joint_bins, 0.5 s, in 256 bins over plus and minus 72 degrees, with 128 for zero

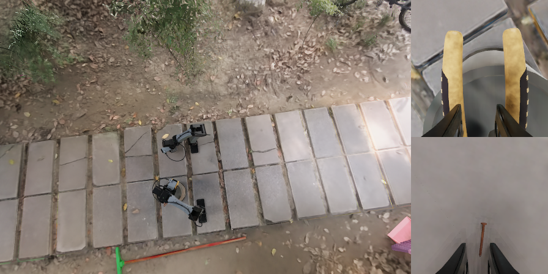R joints 6 66 25 -25 -7 -19, 229 -265 32, 38 16 -91, 44 -90 2, 19. L joints -35 94 95 -85 20 85, 217 84 204, -11 -34 -94, -86 51 -8, 29. Camera -56 144 1891, -3 -26 -97, -99 13 0

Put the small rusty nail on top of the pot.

128 130 127 131 128 128 54 128 129 124 130 128 128 205
